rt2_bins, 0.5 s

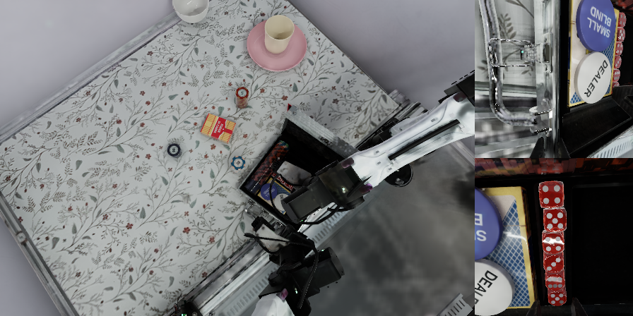R 56 -114 41, 9 2 -100, 20 -98 -1, 23. L 1 -18 35, 36 -46 -81, 17 -83 54, 11. Camera 115 71 759, 17 -15 -97, -64 -76 0

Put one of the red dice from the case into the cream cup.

0 128 128 128 128 128 128 196 128 128 128 128 128 128 255
